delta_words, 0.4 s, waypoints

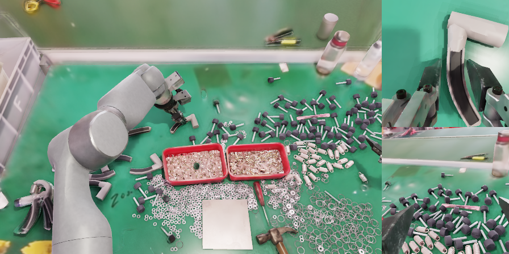R 544 686 422, -35 28 90, 93 0 36, 88. L -32 886 609, 32 93 18, 50 0 -86, 28. Camera 904, 0 84 55, 100 0 0

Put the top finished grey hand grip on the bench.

L right 0 tipaway 0 open 6
